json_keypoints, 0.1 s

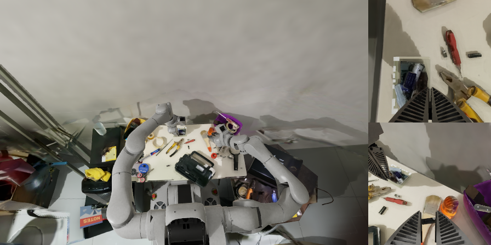R 546 -197 116, 57 35 -74, 52 -85 0, 25. L 612 24 27, 0 -18 -98, -100 0 0, 1. Camera -82 -3 1302, 53 -2 -85, -6 -100 -2
{"right": {"points": [477.3, -239.1, 204.8, 534.0, -178.2, 115.5, 557.5, -216.3, 115.6]}, "left": {"points": [612.0, 45.6, 145.2, 601.5, 24.4, 27.1, 622.9, 24.4, 27.1]}}

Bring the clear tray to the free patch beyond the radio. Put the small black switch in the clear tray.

{"right": {"points": [477.3, -239.0, 204.8, 535.5, -180.5, 115.5, 555.9, -213.7, 115.6]}, "left": {"points": [611.8, 46.5, 145.2, 602.3, 25.4, 27.0, 622.3, 25.4, 27.1]}}
